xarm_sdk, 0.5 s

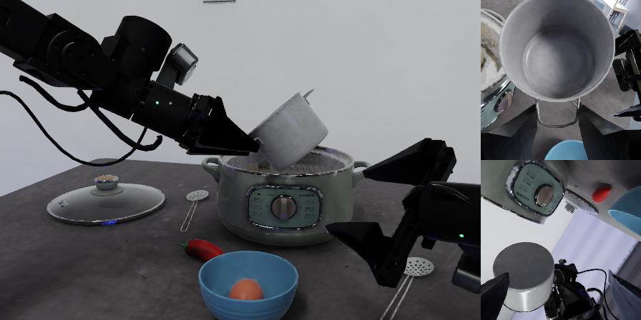R 270 -124 147, 51 85 -15, -78 38 -49, 90. L 310 17 189, 34 -83 -43, -79 -50 34, 35. Camera -201 -127 306, 93 27 -24, 28 -96 0
right.set_servo_cartesian([269.8, -124.0, 146.6, -106.6, 59.3, -45.3])
right.set_gripper_position(840)
left.set_servo_cartesian([309.9, 16.9, 189.3, 141.8, -56.6, -24.3])
left.set_gripper_position(330)

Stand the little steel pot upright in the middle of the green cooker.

right.set_servo_cartesian([275.4, -137.4, 124.5, -115.1, 38.0, -60.7])
right.set_gripper_position(850)
left.set_servo_cartesian([381.5, 33.7, 207.8, 163.6, -43.9, -32.9])
left.set_gripper_position(0)
